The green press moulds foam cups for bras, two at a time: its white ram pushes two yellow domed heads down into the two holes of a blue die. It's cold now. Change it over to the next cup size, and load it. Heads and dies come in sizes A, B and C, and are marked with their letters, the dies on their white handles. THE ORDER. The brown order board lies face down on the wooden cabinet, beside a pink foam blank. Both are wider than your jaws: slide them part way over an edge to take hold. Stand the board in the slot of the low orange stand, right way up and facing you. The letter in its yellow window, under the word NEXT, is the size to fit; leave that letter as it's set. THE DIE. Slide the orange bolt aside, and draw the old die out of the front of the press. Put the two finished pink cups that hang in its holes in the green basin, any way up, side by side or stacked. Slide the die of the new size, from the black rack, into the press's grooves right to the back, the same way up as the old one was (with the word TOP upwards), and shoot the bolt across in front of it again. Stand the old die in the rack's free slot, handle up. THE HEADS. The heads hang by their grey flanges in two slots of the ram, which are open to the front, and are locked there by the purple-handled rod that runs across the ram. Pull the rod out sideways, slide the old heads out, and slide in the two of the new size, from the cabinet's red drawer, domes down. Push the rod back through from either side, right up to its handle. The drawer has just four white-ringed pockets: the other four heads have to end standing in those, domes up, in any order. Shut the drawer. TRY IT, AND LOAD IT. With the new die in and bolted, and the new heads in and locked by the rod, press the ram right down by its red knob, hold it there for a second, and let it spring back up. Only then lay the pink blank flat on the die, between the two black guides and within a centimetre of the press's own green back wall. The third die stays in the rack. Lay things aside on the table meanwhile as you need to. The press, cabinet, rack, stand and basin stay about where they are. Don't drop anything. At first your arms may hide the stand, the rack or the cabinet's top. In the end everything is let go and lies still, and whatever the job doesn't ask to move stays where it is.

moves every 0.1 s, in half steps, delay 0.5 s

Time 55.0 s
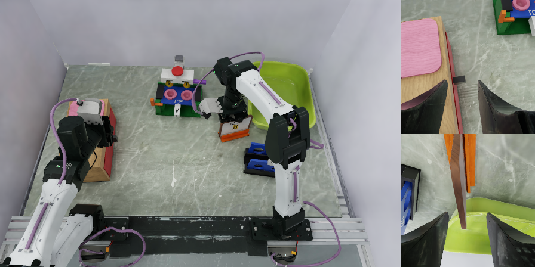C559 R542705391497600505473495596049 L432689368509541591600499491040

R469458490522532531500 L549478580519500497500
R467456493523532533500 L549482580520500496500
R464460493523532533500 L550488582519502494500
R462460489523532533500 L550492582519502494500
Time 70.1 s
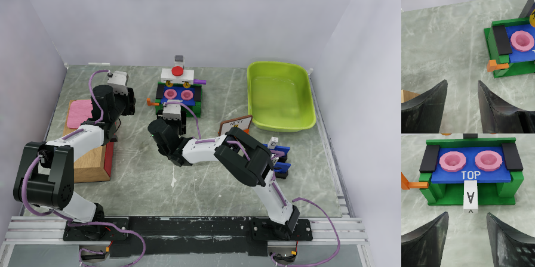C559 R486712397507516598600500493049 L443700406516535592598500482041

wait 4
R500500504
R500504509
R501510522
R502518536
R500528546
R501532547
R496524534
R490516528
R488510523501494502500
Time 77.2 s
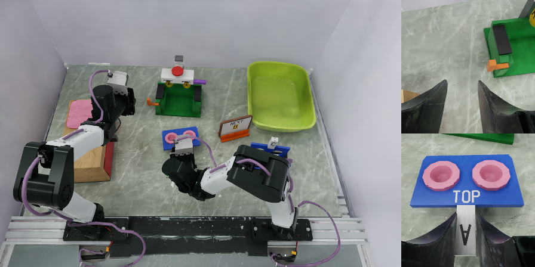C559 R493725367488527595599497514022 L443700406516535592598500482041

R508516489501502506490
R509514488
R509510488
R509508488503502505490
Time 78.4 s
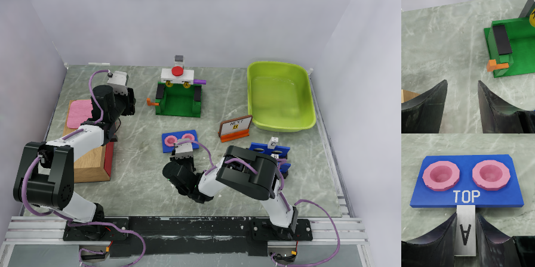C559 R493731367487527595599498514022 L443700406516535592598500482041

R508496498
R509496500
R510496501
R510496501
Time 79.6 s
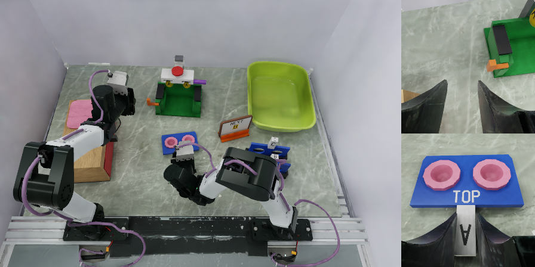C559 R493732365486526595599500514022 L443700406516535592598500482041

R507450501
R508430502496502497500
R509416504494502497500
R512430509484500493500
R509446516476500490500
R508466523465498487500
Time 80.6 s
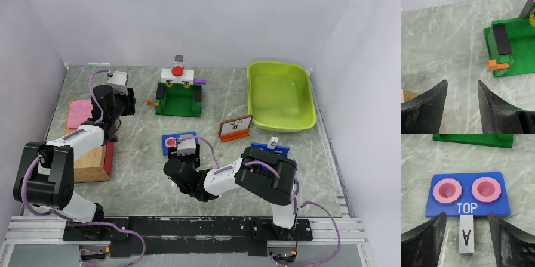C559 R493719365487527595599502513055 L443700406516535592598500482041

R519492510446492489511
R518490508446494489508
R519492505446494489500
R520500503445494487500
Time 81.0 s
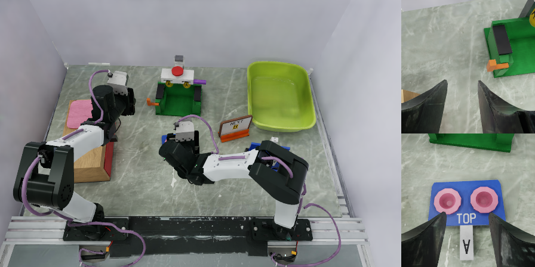C559 R494715371489541590599501512055 L443700406516535592598500482041

R523514501441494485500
R527522499440494483500
R529518495438494484500
R527518492443494484500
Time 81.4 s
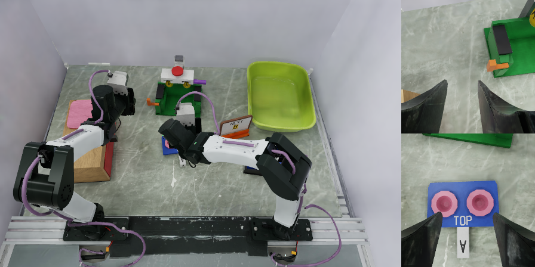C559 R494711376489558580599502512066 L443700406516535592598500482041

R527522487447492486500
R526536481456492488500
R525546475464492488500
R521544477472494490500
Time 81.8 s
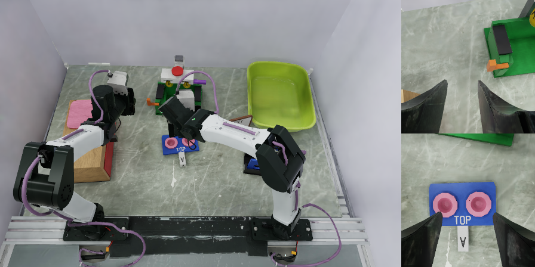C559 R495709382490574567599502512066 L443700406516535592598500482041

R515532482480494493500
R512522489484494495500
R513520490488496495500
R511524491489496497500
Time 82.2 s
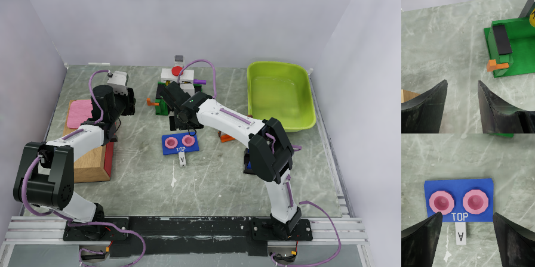C559 R496711384493585553599501512066 L443700406516535592598500482041

R513530490488496495500
R514530492489496497500
R516532491488496495500
R516530491488496495500
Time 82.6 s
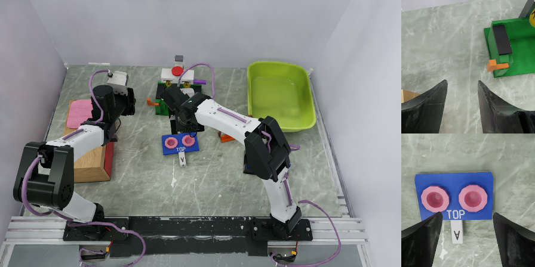C559 R497715382493588547599500513066 L443700406516535592598500482041

R514524492490496494500
R514522492490496494500
R514522492490498494500
R516522491490498494500
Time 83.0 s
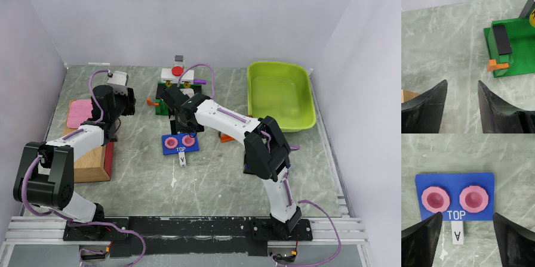C559 R497716382493588547599501514066 L443700406516535592598500482041

R516520491490498494500
R516520491490498494500
R514520492491498496500
R514520492491498496500
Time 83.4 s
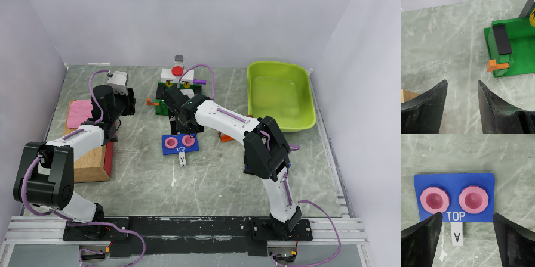C559 R497717382493588547599501514066 L443700406516535592598500482041

R516520491490498494500
R516518491490498494500
R515518490490498494500
R516518491490498494500
R516518491490498494500
R516518491490498494500
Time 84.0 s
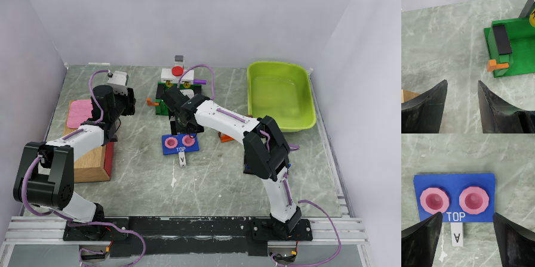C559 R496717383493588547599501514066 L443700406516535592598500482041

R515518490490498494500
R515518490490498494500
R516516491490498494500
R516514491491498496500
R515514490491498496500
R515514490491498496500
R513514490491498496500
R513514490491496496500
R513514490491498496500
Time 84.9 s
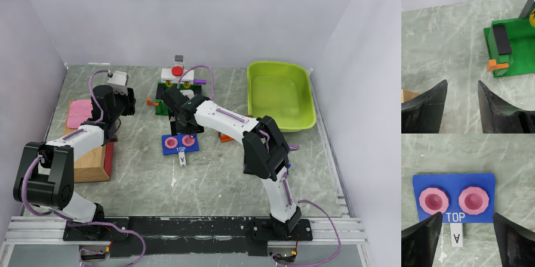C559 R497718383493588547599500514066 L443700406516535592598500482041

R513512490491498496500
R513512490491498496500
R513512490491498496500
R513512490491498496500
R514512492491498496500
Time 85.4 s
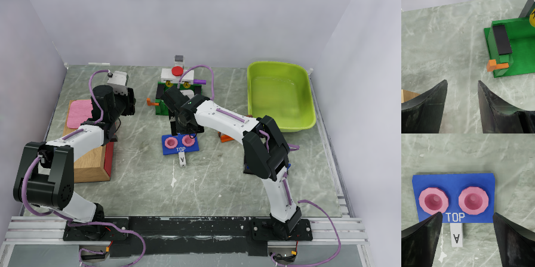C559 R497718383493588547599500514066 L443700406516535592598500482041

R514512492493498495500
R511510491493498495500
R509506491495498496500
R507506492495498496500
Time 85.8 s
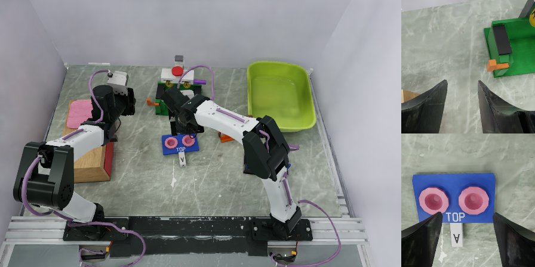C559 R497718382493588546599501514066 L443700406516535592598500482041

R507506492
R507506492
R506510494
R506514494
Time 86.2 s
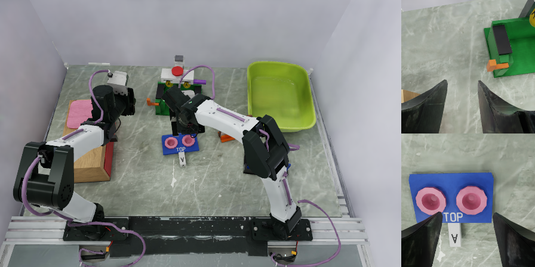C559 R498719382493589545599500514066 L443700406516535592598500482041

R507526496
R508538498
R506546499
R502544503
R498536508
R495522507
R495518507
R496516505
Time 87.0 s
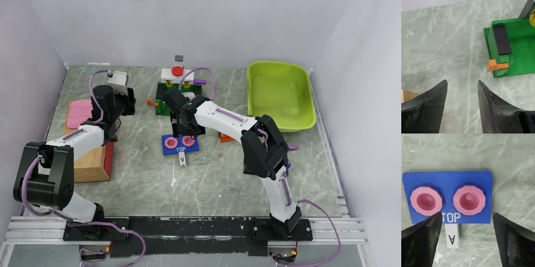C559 R499723381495590543599498514066 L443700406516535592598500482041

R497520504
R499522503
R499522503
R499520503
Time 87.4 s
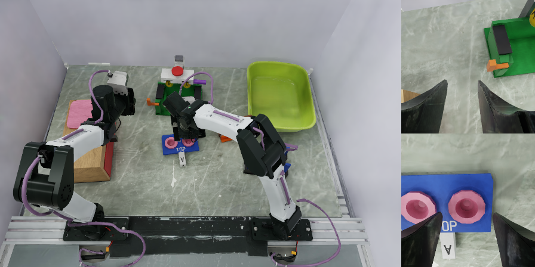C559 R499727382496590543599498514066 L443700406516535592598500482041

R499514503
R501510502
R501506502
R501506502
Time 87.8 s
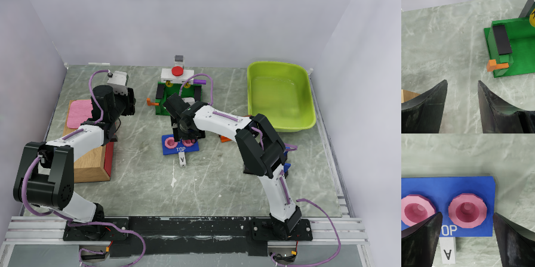C559 R499729382495590543599498514066 L443700406516535592598500482041

R500504500
R500504500
R500504500
R500504500
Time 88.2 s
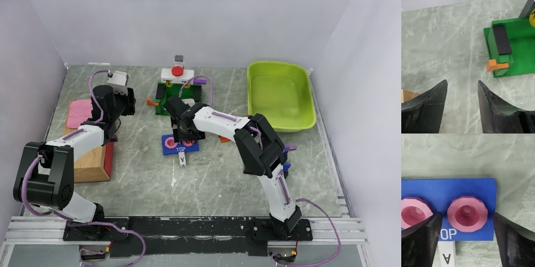C559 R499731382495590543599498514066 L443700406516535592598500482041

R500504500
R500504500
R500504500
R500504500
R500504500
R500500500500500500472
R502496499500502500472
R502480499500502500480
R503464498500502500490
R503436498500502500490
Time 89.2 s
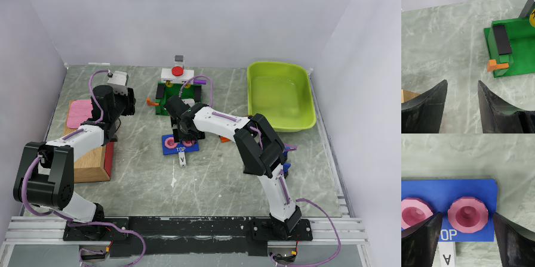C559 R498731382495590543599499515066 L443700406516535592598500482041

R502406499500502500490
R503370501
R502344503
R524334510505504504490
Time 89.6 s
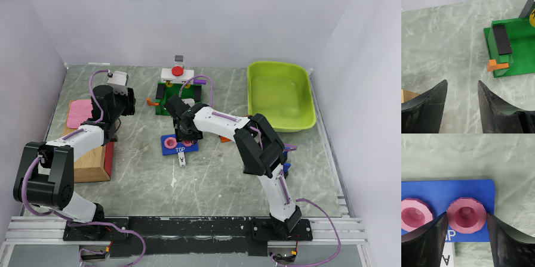C559 R498731382494590543599499515049 L443700406516535592598500482041

R546332513506504503490
R547366506505504502490
R559388511505504502490
R565408514505502502490
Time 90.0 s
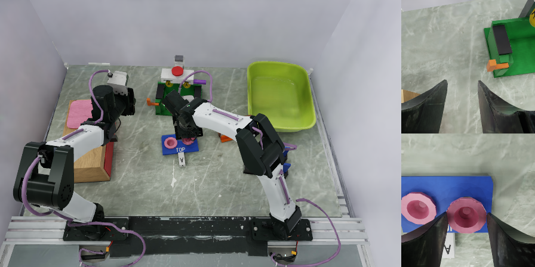C559 R498724383496591542599498515049 L443700406516535592598500482041

R574410523507502501490
R553416517509500504490
R557412524512502505490
R557412525513500507490
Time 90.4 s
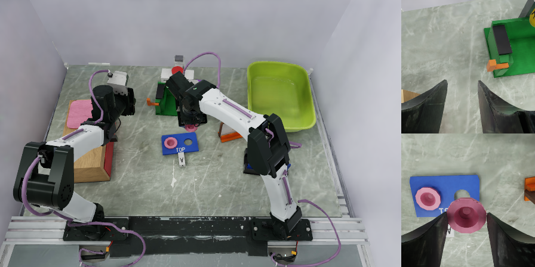C559 R503708387496590543599498512049 L443700406516535592598500482041

R568414531515500506490
R548420521513500507490
R558426527515502506490
R561434528515500506490
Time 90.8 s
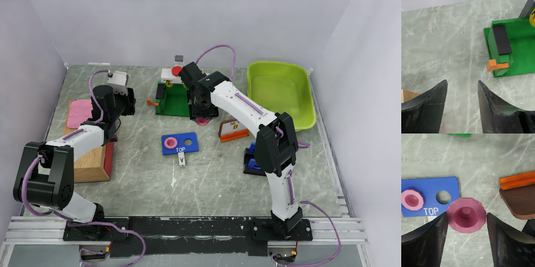C559 R513704390500591542600496509049 L443700406516535592598500482041

R570438532515500506490
R549444523515498506490
R558450530515500506490
R559456532515500506490
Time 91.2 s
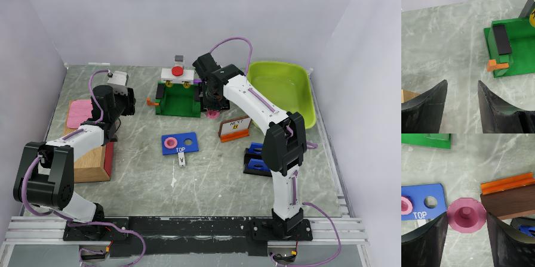C559 R522699395500590544600496506049 L443700406516535592598500482041

R566458537516500505490
R550456527516500505490
R557452532517500506490
R559450536519500505490
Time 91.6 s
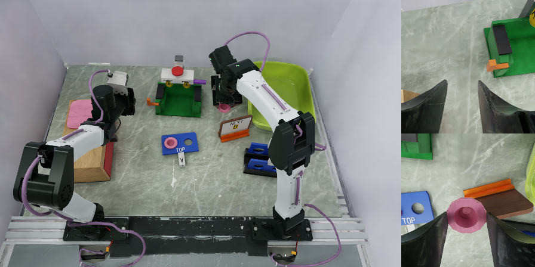C559 R533696400501589546600496504049 L443700406516535592598500482041

R566450541519500505490
R547452531518498504490
R553454534518500504490
R555458538518500504490
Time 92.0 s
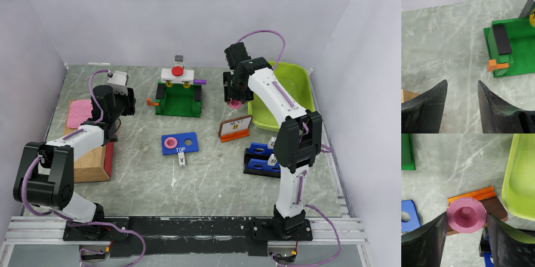C559 R545697406503588547600496501049 L443700406516535592598500482041

R564460545518500504490
R545460537516498505490
R551472543515500503490
R550484548515500503490
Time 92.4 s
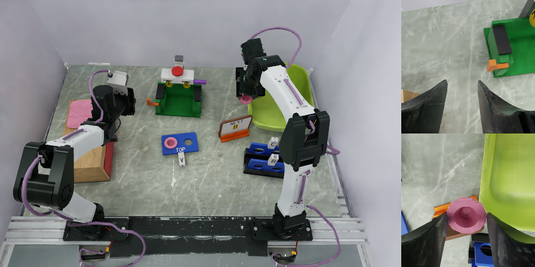C559 R554696410503587549600497499049 L443700406516535592598500482041

R553494555514500504490
R555512559511500503490
R557522558510500501490
R557526558510500501490
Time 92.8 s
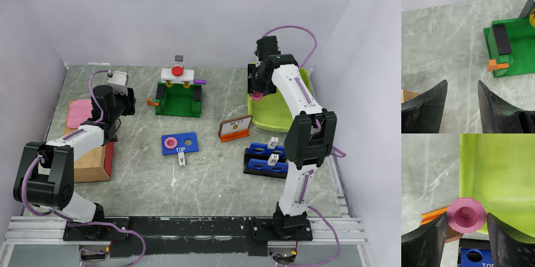C559 R565696414504586551600498496049 L443700406516535592598500482041

R534506550513498502490
R529510548511498503490
R529516548510498501490
R529516548510498501490
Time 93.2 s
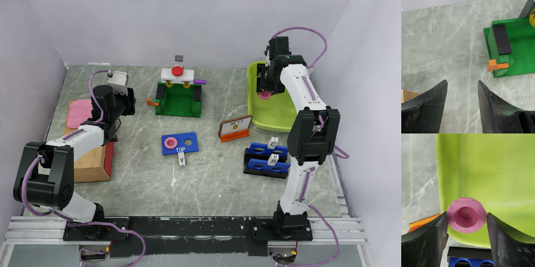C559 R576702419505586551600498494049 L443700406516535592598500482041

R522530543507498501490
R514536538505498502490
R509516536508498502490
R501516531508498502490
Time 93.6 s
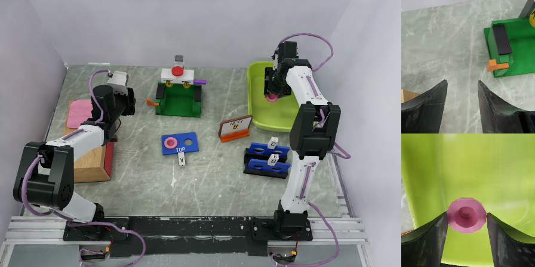C559 R583709422506587549600498492049 L443700406516535592598500482041

R498512526507498501490
R496512525505498502490
R496514521
R498514517
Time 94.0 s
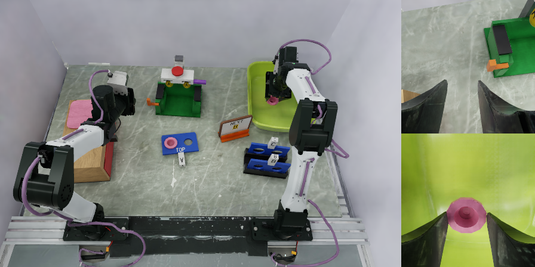C559 R586719425505588546600498492049 L443700406516535592598500482041

R498508517505500502490
R496502518
R496506514504500503490
R497512511
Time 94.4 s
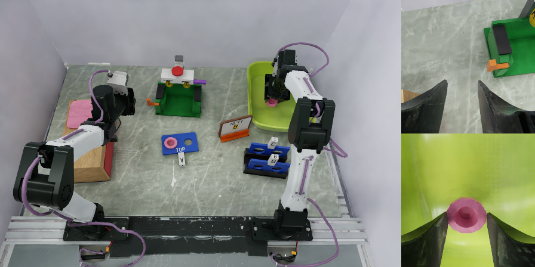C559 R587724426505589546600498493049 L443700406516535592598500482040

R495510507
R496506509
R496502509503500501490
R496500509
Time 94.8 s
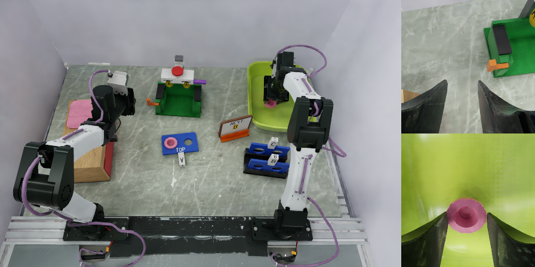C559 R587726427505589546600498493049 L443700406516535592598500482040

R497500506
R498496508
R498494508
R498494508
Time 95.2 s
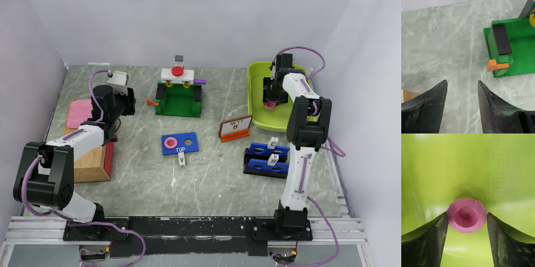C559 R587729427505589545600498493049 L443700406516535592598500482040

R498494508
R498494508
R498494508
R498494508
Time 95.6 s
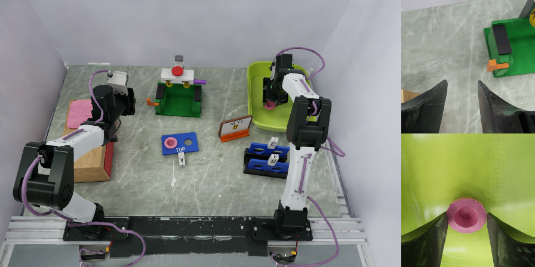C559 R587730428505589545600498493049 L443700406516535592598500482040

R497494506
R497494506
R498494505
R499494507
R500488504503500501518
R498482505503500501518
R498458505507500501515
R498432505510500501500
R497394504516500500500
R497356504521500500500
R496360505521500500500
R486344496525500500500
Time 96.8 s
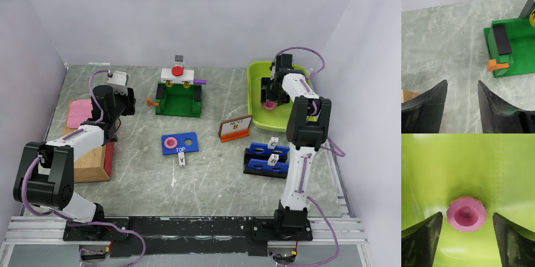C559 R587730428505589545600498493066 L443700406516535592598500482040

R474344482523498501500
R457362460519498501500
R442382441513498499500
R429408430507498501500
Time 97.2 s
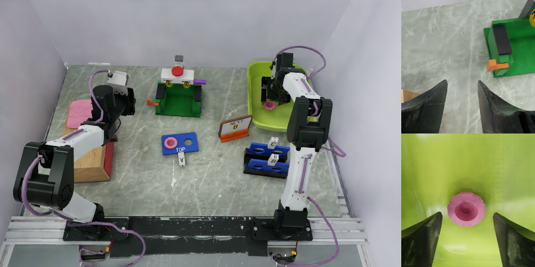C559 R586726427505589545600498493066 L443700406516535592598500482040

R425426427504498503500
R432436428
R439438424503502501500
R458444441504504500500
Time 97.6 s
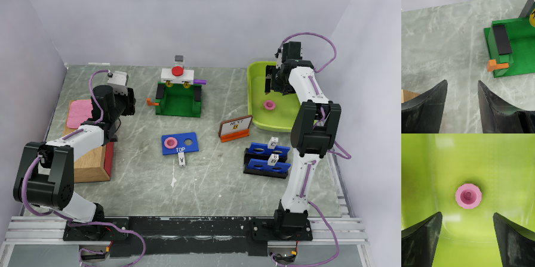C559 R585708426505584554600499494066 L443700406516535592598500482040

R451446445504504500500
R445450446503504498500
R434456438
R419460437499502498500
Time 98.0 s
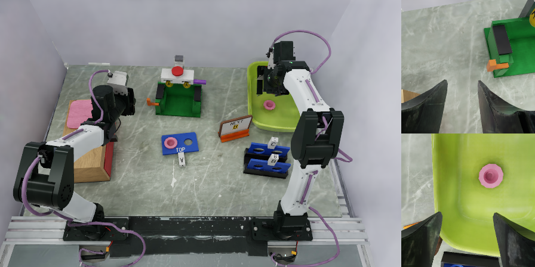C559 R573701417501583555600500498066 L443700406516535592598500482040

R418462443
R421466448499504498500
R449470457499506498500
R449470462499506498500
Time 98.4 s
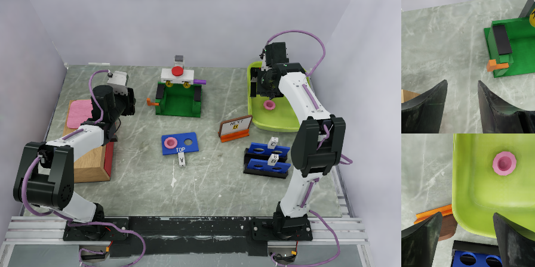C559 R565696410500583556600500500066 L443700406516535592598500482040

R444468465500506500500
R428466465
R437464473
R435466477503504501500
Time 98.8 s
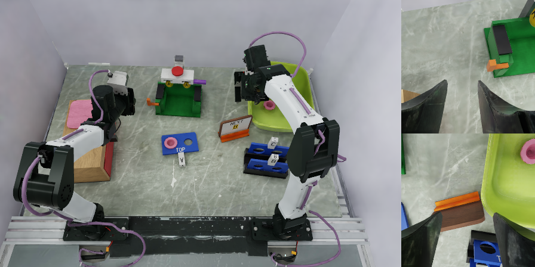C559 R551695404498584554600499504066 L443700406516535592598500482040

R437474478499506498500
R427478476498506497500
R439484477498504497500
R439486472496504497500
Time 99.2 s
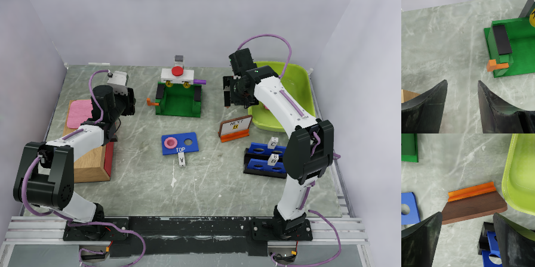C559 R539694398497585552600500507066 L443700406516535592598500482040

R441484471496506497500
R430478473498506497500
R442482473
R441488468498504497500
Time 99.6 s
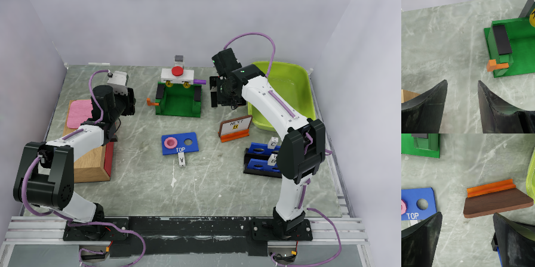C559 R529693396496586551600500508066 L443700406516535592598500482040

R444494469496506497500
R432492472498506497500
R446492477498504497500
R448504472498504497500
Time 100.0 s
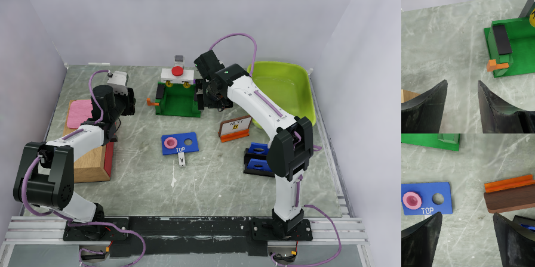C559 R515693392494587549599500511066 L443700406516535592598500482040

R452514472498506497500
R444522474498506497500
R433532473
R433540473501502497500
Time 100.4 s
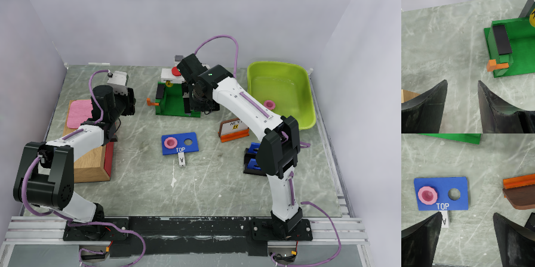C559 R506694389494588547599501512066 L443700406516535592598500482040

R438544475501502497500
R456520488
R458520498505506502500
R460518502509506504500
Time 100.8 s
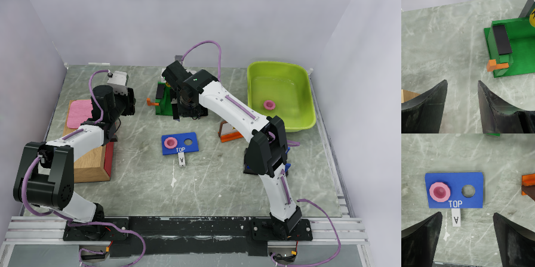C559 R496700385494590544599500514066 L443700406516535592598500482040

R458518503509506504500
R466516501508504502500
R476518497507504501500
R485516502507504501500
